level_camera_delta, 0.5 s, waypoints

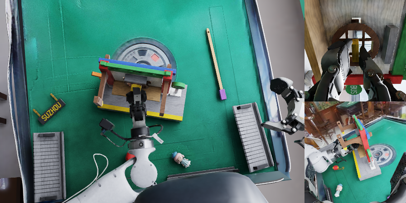R 280 810 144, -93 -1 36, 34 27 90, 120. L -49 995 206, -10 -1 99, 0 -100 -1, 10. Camera 1147, 0 98 17, 100 0 0

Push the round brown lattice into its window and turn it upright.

R500500500500500500501 L501498506500500500490
